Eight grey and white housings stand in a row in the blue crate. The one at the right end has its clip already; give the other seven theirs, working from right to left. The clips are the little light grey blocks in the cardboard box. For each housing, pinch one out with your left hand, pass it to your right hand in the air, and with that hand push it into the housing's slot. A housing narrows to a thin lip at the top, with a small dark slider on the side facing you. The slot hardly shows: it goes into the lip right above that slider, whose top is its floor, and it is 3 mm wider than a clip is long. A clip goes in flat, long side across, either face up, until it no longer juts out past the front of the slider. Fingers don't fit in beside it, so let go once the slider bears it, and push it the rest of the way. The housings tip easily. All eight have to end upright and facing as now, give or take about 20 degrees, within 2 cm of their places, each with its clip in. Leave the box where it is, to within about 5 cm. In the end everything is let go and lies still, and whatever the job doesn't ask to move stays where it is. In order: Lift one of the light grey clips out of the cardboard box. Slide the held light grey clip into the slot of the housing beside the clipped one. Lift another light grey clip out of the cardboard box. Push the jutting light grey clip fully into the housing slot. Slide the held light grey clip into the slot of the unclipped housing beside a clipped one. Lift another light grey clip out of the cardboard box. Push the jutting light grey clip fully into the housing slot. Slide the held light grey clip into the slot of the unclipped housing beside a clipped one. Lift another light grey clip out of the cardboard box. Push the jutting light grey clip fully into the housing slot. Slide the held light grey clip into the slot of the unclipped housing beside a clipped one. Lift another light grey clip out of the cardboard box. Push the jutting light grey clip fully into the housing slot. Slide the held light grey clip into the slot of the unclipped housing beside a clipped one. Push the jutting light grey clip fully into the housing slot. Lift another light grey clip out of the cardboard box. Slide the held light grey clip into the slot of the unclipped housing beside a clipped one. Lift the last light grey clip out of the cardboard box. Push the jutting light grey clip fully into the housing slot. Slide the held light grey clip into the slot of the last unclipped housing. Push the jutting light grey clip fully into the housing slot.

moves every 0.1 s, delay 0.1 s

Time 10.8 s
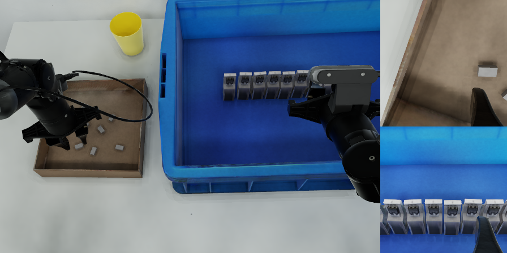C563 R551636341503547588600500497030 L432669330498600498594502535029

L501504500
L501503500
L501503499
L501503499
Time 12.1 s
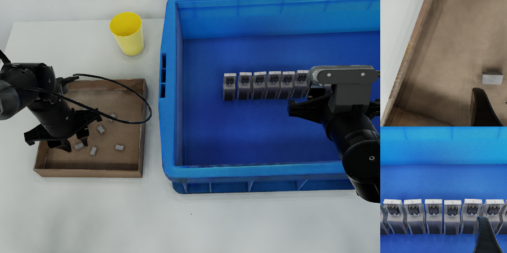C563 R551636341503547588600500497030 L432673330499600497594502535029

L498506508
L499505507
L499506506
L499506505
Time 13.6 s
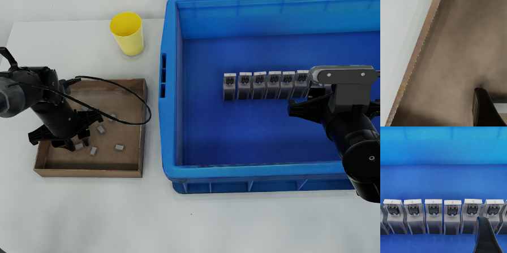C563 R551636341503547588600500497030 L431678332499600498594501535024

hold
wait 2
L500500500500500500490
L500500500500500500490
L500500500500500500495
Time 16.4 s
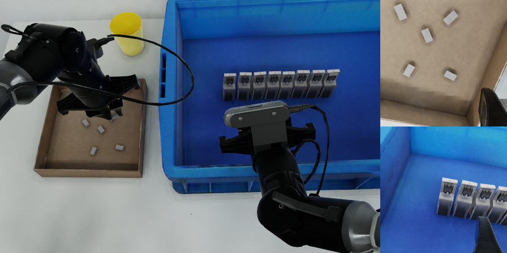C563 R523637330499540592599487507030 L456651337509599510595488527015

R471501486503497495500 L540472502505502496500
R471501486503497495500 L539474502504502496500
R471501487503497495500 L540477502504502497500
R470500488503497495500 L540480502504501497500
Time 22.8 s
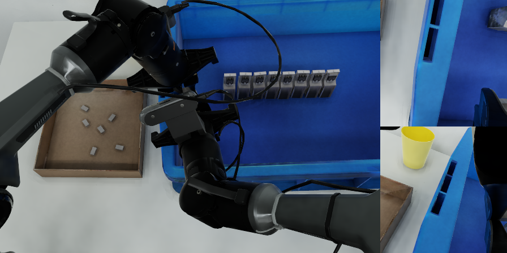C563 R493637336489535593594474521015 L493634339522595522595474518018

L500500500500500500507
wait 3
R505502492499501500500 L494499507
R510504485 L488497514
R524507488497503502500 L476502513499505502500
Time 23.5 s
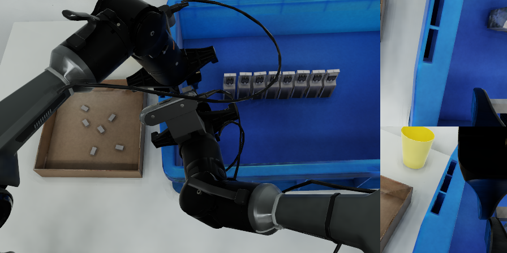C563 R493637336489535593594473521015 L492634340522595523595474518027

R538508493496505504500 L467510510498509504500
R542506499496506505500 L466516505496511505500
R543507504496506506500 L465518501496512506500
R542507507496505506500 L465517498496513505500
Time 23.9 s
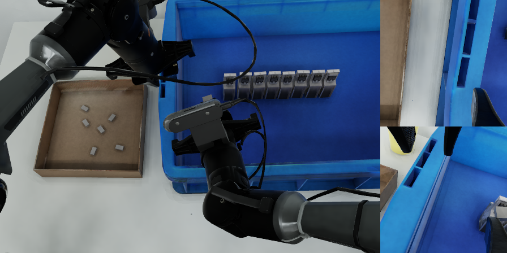C563 R503640333492538592595476519015 L482635344520596520597478510027

R543508508496505506500 L464518498496513505500
R531505505497503504500 L475513497497510503500
R531505504497503504500 L475513498497510503500
R535506505496503505500 L472515499497511503500
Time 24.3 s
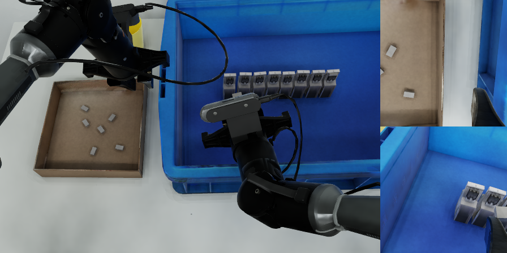C563 R516642336494542591597481515015 L471640345517597515599483498027

R542508507496504506500 L466518500497512504500
R531506504497504504500 L476514499498509503500
R530506504497504504500 L476515499497509503500
R535506505496504505500 L473518501497510504500
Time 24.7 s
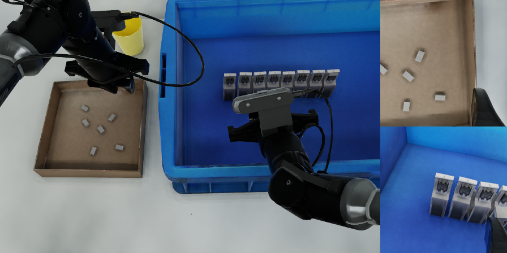C563 R526644337496544590598486511015 L462643345515598512598487488027

R542508506496504505500 L467521502496512505500
R530506503497503504500 L476519501496509504500
R530507503497503504500 L474520501496509504500
R534508505497504505500 L470522502496511504500
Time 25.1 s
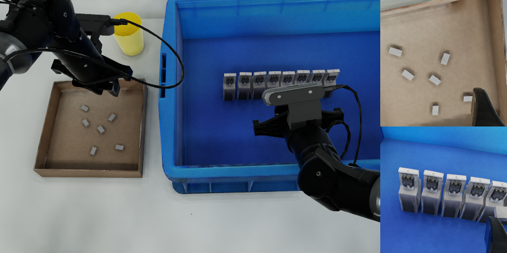C563 R538646340498548588599491508015 L453647347512599509597490477027

R541510507496504505500 L464525503495513505500
R529507504497503504500 L474521502496509504500
R526511507497503504500 L473522502496510505500
R528515511496504505500 L469524503496511505500
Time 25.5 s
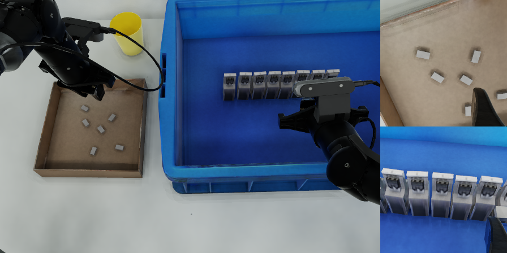C563 R549648342499551586600495504015 L445652348509599505594493467027

R531520514495504505500 L465526504495513506500
R520519511496503503500 L471529507496512506500
R508515507498501502500 L480528510497511505500
R502511506 L486525512498509503500
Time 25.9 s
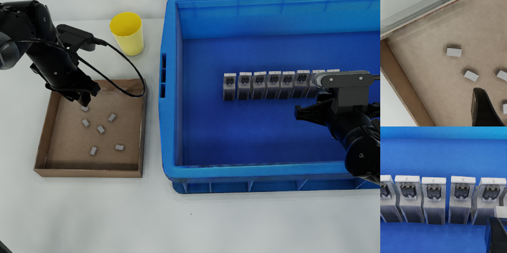C563 R557653346500554584600499500015 L435659349503600499589497455027

R501507506 L489521511499507503500
R502503507 L491518510499506502500
R502499507 L493514508500504502500
R502497507 L495513505
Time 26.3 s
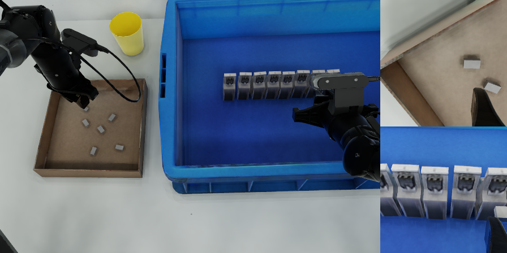C563 R557657347499556583600500502015 L433665352501600497585498448027

R502497507 L496513503
R502498507 L497514502
R502498507 L497516500
R502498508 L497517499
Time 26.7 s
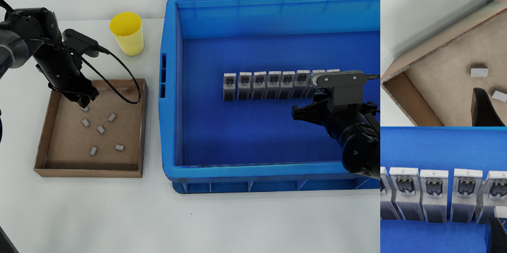C563 R557658349499556583600500502015 L432667354500600499585499447027

R502497506 L497514498
R502497505 L497511498
R503496504 L498509498
R503496503 L498508499
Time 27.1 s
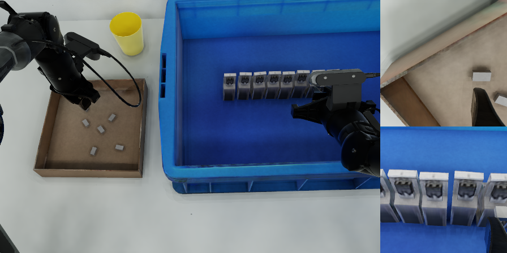C563 R557658350499556583600500502015 L432669353500600499585499447027

R502496503 L497508498
R502496503 L498506498
R502497502 L498503499
R501498501
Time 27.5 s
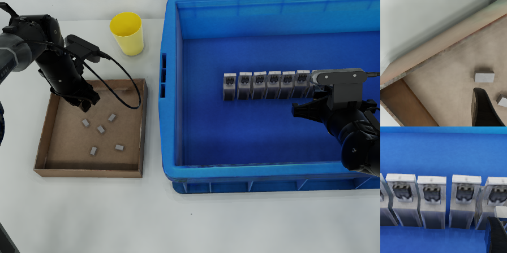C563 R557658350499555584600500501015 L431670353500600498585499447027

hold
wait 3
R501502502
R501503505
R501503505
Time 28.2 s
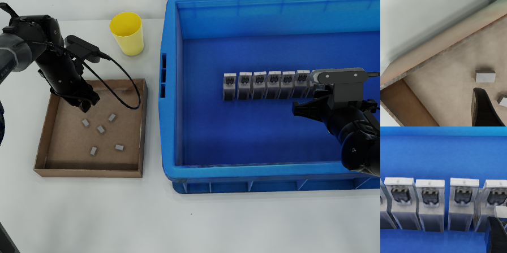C563 R558658351500554584600500500015 L431671353500600498584499447027

R500502506
R499501507
R499501506
R499500503
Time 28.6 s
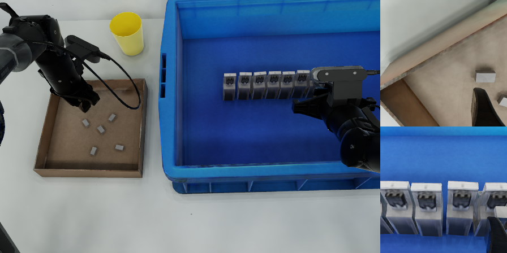C563 R558659353500554584600501499015 L431671353500600498585499447027

hold
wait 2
R499499502 L501506505
R499499504 L501511509499499500500
R499499504 L501512510
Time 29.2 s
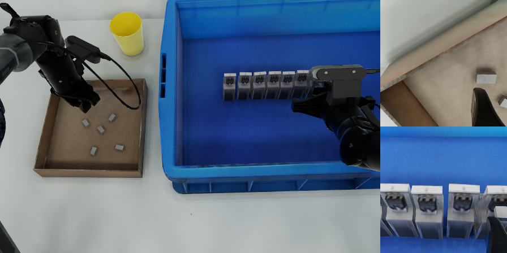C563 R558659353500554584600501500015 L431672353500600497585498447027

R500500503 L502511508
L502509505
R500502501 L502508504
L502505503
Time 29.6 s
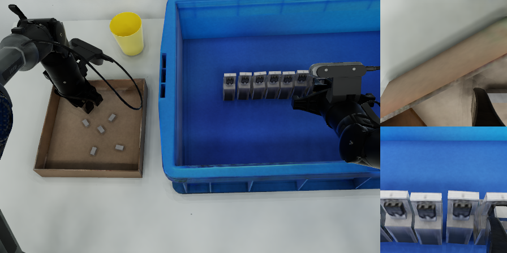C563 R558658354500554584600500499015 L431676355500600496585498447027

R499501501 L502505501
R499501502 L502505500
R499502503 L502504499
R499503503 L502503499
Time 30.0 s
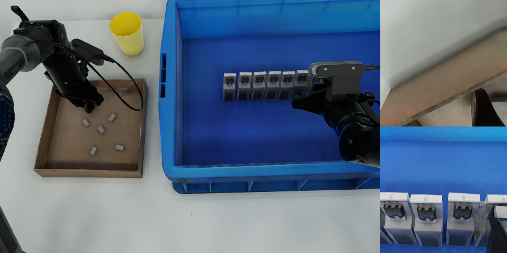C563 R558658355500553585600500500015 L431677356500600497585499447027

R499504504 L502502499
R499504504 L502501499
R500503503 L502501499
L502501499
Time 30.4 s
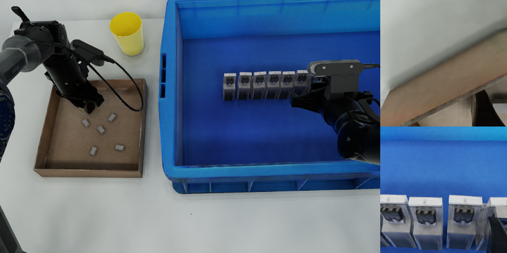C563 R558659356500554584600500500015 L431678356500600497585498447027

L502501499
L502501499
hold
R500500499499500499514
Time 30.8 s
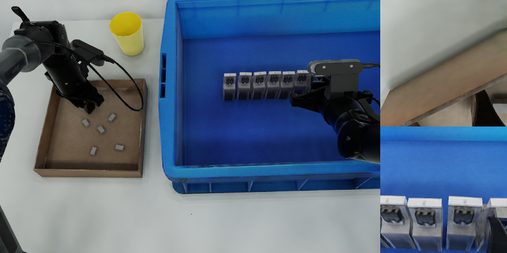C563 R558660357500554584600500500015 L431678356500600497585499447027

R500500499499500499510
hold
hold
hold
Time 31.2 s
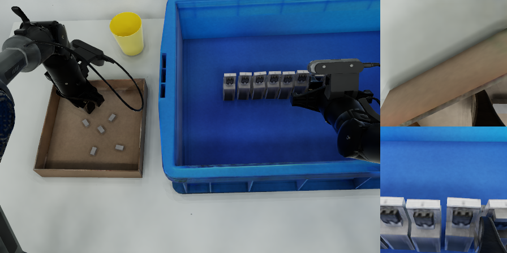C563 R558659357501554584600500499025 L431678356500600497585499447027

hold
R499498495 L500500499500500500494
R499496492 L500500499500500500494
R500496493
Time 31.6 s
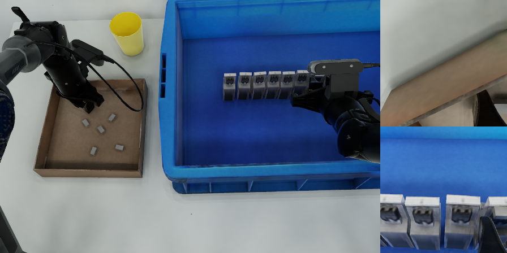C563 R558659356501554584600500499025 L431678356499600498585499447024

R501499493 L502500498499500499490
R501501493 L502500498499500499490
R500502494499500500475 L501500499499500499495
R500502496499500500475
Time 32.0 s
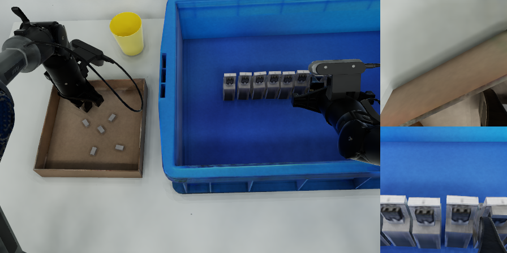C563 R558658355501554584600500499018 L431678356499600498585500447015

R500502499499500500490
R500503502
R500502503
R500502505
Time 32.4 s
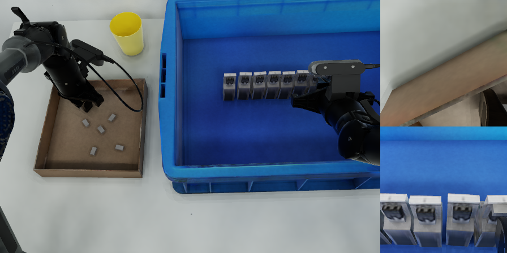C563 R558658355501554584600500499000 L431678356499600498585499447015

R500503506
R500503505
R500503502
R501503501
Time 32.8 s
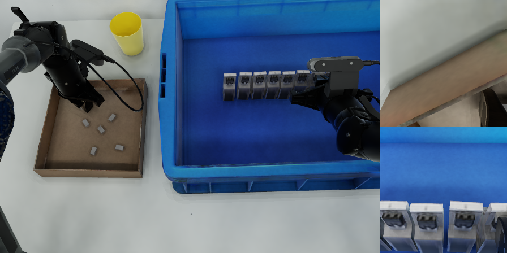C563 R558658357501554584600500499000 L431678356500600498585499448015

R501503500
R501502500
R501502500
R501502500
hold
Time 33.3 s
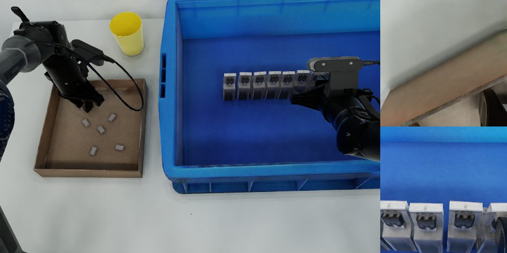C563 R558659357501555584600500499000 L431678356500600497585498448015

hold
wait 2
R499497492 L501489499501499500500
R499493484 L503479499
R489489478502498499500 L512469497502494498500
